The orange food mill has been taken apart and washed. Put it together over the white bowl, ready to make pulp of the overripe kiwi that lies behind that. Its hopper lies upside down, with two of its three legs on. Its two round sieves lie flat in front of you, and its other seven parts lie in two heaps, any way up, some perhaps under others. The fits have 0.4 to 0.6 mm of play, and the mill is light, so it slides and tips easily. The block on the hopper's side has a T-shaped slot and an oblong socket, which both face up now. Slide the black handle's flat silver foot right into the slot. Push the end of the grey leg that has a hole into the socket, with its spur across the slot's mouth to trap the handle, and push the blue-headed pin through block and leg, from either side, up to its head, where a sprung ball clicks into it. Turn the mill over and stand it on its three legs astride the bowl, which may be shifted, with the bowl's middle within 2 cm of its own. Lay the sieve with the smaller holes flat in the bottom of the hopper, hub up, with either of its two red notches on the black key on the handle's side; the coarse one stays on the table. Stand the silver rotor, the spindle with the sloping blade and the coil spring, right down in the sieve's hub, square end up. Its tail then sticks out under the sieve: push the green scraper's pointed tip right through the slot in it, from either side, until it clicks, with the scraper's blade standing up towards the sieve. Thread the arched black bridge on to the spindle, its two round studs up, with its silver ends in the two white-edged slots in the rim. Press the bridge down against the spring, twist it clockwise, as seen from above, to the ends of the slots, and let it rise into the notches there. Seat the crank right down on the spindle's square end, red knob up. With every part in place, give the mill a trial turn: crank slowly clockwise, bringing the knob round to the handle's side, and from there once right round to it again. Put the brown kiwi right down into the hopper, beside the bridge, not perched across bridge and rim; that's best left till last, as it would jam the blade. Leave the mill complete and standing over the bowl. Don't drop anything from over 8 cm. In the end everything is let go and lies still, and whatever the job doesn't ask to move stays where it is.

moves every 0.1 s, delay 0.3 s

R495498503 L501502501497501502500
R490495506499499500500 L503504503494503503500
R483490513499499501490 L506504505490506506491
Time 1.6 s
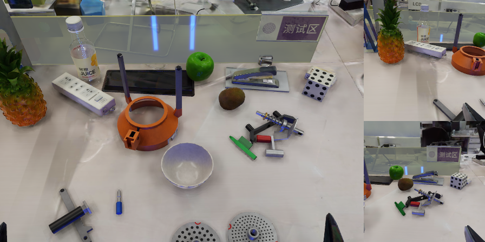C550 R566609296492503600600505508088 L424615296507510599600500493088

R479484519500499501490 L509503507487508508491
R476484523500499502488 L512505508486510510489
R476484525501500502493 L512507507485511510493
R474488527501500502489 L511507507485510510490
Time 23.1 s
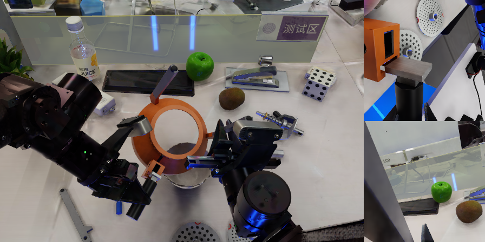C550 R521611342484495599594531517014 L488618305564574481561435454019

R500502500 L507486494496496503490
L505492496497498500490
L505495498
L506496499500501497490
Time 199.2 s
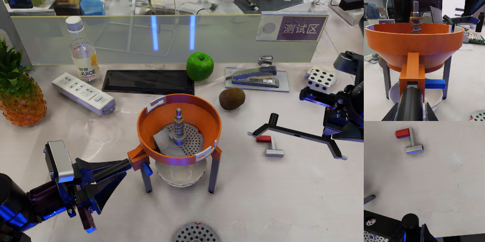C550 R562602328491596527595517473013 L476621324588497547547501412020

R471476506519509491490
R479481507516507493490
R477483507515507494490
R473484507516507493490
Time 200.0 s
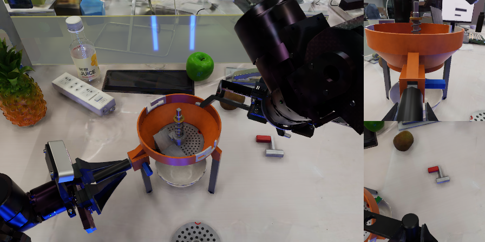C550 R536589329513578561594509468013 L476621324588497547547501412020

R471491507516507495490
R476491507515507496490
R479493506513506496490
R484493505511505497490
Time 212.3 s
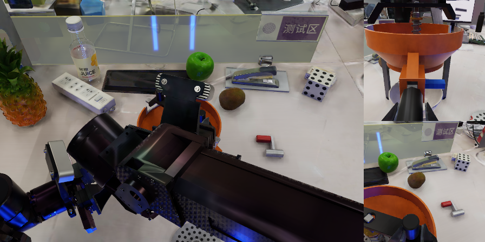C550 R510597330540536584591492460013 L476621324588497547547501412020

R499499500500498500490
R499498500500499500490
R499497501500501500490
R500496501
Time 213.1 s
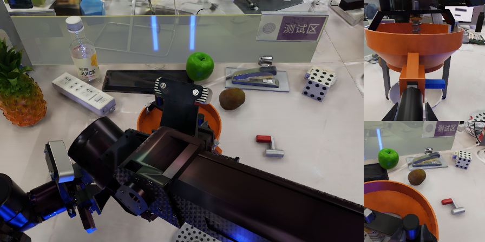C550 R510599331540538583591491460013 L477621324588497547547501412020

R500502502505499504490
R500499502504498503490
R499497503502497502490
R498496501501498501490
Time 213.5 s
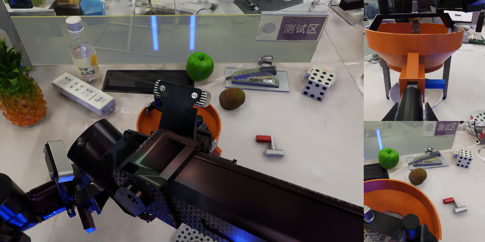C550 R510601331540537584591493460013 L476621324588497547547501412020

R496498499
R497499497501501501490
R497498497501502501490
R497499497501504501490
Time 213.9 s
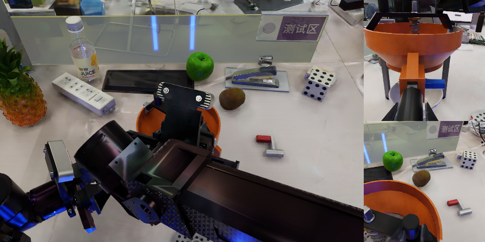C550 R510601331537536586592495462013 L476621324588497547547501412020

R497499497500505501490
R500500498501501500490
R503500501501498501490
R501498502
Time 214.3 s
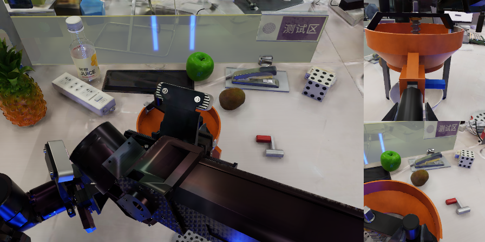C550 R509600331540536584591496459013 L476621324588497548548501412020

R500497502
hold
hold
R500499500500500500521
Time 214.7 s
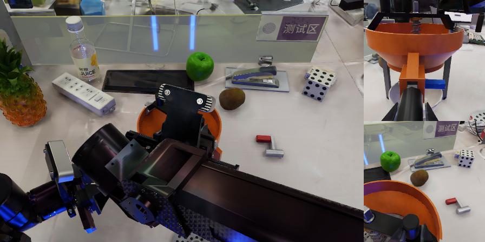C550 R510601330539535585591497459013 L476621324588497547547501412020

R500499500500500500521
R499496501498496500516
R499492501496493501500
R498493501492488503500
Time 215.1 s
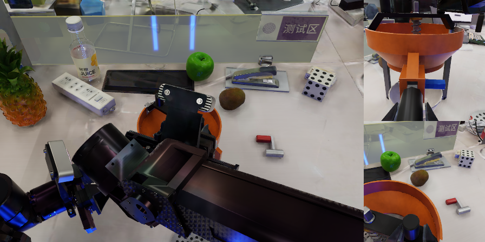C550 R510601331539535585591497459024 L476621324588497547547501412020

R497497502489484504500
R496500502488481504500
R495500502488481504500
R494500501488481503500
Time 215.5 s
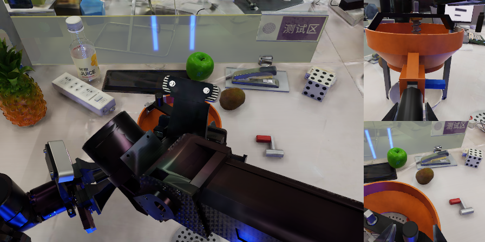C550 R510598331530542586595497469032 L476621324588497547547501412020

R495501501489482503500
R496502500493488502500
R496502499497494501500
R496502498
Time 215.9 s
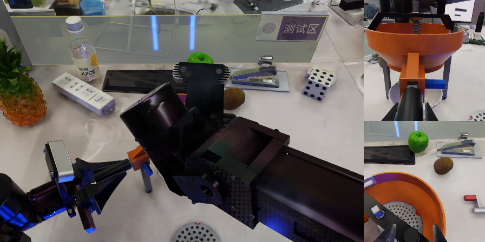C550 R510598332508556583600499490032 L476621324588497547547501412020

R497501499
R497500500
R497499500
R498500499
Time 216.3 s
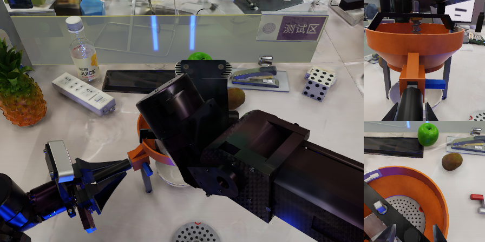C550 R510599332502559580600500497032 L476621324588497547547501412020

R498500499
hold
hold
hold
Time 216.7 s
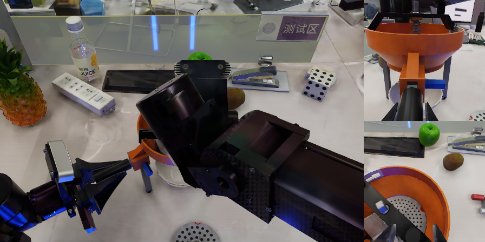C550 R509599332501559580600500498032 L476621324588497547547501412020

hold
R500505501501499500500
R501510501502497500500
R501508501502497500500
R501501502
R500498502
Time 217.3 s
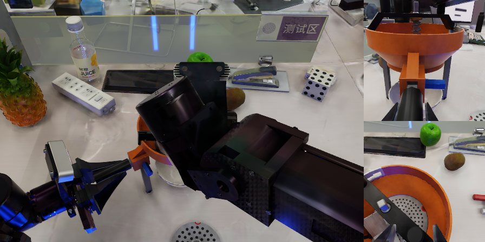C550 R509600332500559581600501499032 L476621324588497547547501412020

hold
hold
R501501500500501500467
R501501500500501500467
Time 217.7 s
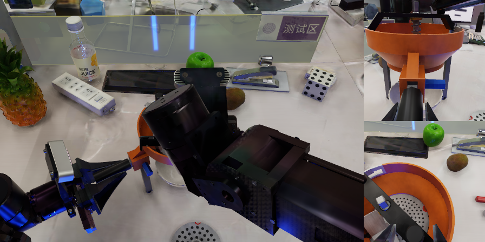C550 R509601332498558582600501501032 L476621324588497547547501412020

R501501500500500500481
R499501500500499500486
R498500500500500501486
R498500499500500501486
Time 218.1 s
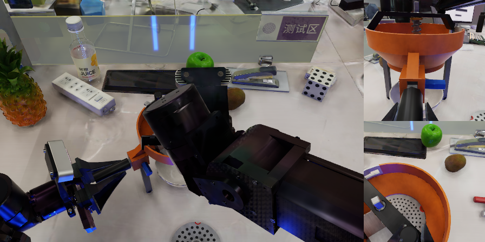C550 R510601332499557582600500501014 L476621324588497548548501412020

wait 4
R499503500498500500490
R499505499
R499508500497500500490
R500510500
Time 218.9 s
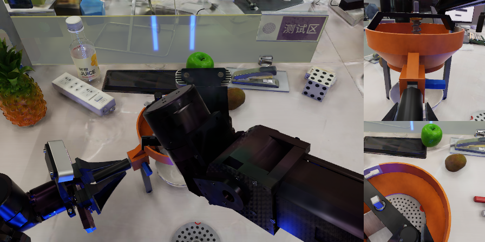C550 R510601332499557582600500500014 L476621324588497548548501412020

R500512500497500499490
R498511498497502499490
R497509497498503499490
R497507497498503499490
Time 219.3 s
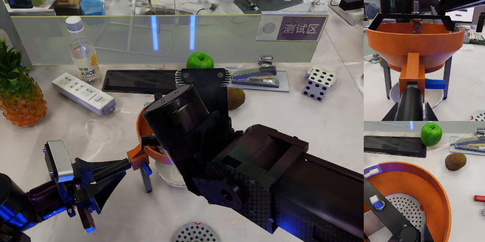C550 R510602332500558581600501500014 L476621324588497548548501412020

R498507498
R498506498
R498506498
R498506498
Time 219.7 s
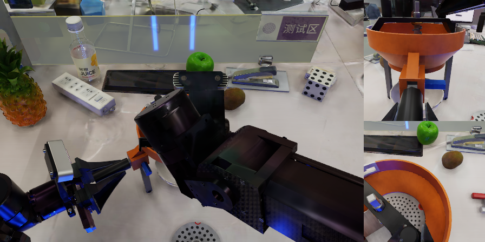C550 R509603332504558581600499496014 L476621324588497548548501412020

R498506498
R498505499
R498503499
R498503499
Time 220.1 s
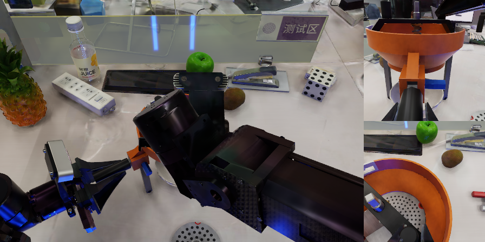C550 R509603332504559581600500495014 L476621324588497548548501412020

R499503499
R499503499
R498502499
R498502499
R498503499499501501490
R497504499499504501490
R495503497499511501490
R494503495499516501490
R495503495500520502490
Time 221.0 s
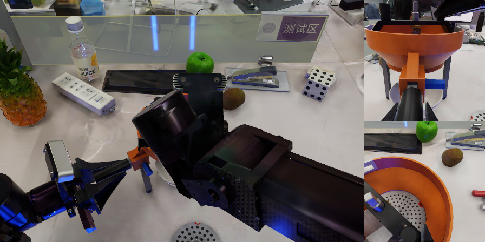C550 R509604332505559581600499495014 L476621324588497548548501412020

R496503495500520502490
R496504494499520502490
R496503494499520503490
R498503495500514503490
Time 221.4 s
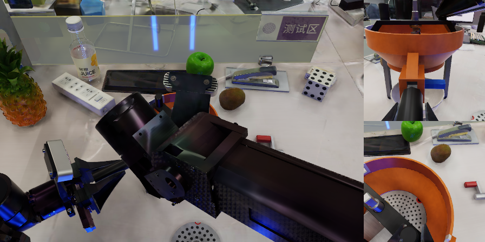C550 R507603331521559578597498476014 L476621325588497548548501412020

R499503497500507502490
R497500498500502503490
R497498499501500503490
R498497500502499503490
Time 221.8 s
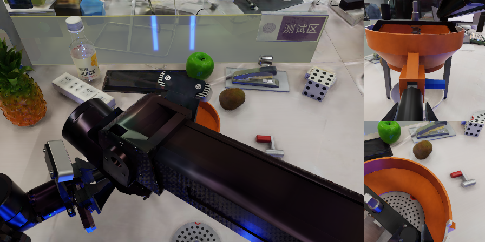C550 R506604329536559573590498457014 L476621324588497548548501412020

R499496501502498503490
R499496501501498503490
R499496502
R499496502
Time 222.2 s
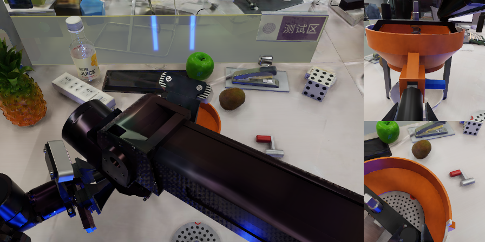C550 R507604329536559573590498457014 L476621324588497548548501412020

R499496501
R499496501502500502521
R499496501502500502521
R499495502502501501516
